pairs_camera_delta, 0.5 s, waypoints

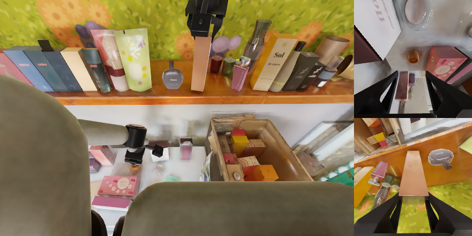R 85 -254 422, 10 42 90, -96 -18 19, 47. L -187 178 605, -26 66 70, -4 72 -70, 63. Base. Camera 671, 0 -69 -72

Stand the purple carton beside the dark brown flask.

R: position x=-3 y=+2 z=+10 grip=-7 | L: position x=-7 y=+13 z=+10 rotation rx=+0.2 ry=-1.2 rz=-1.4 grip=+1 | base forward=+0 left=+0 turn_left=+0.0
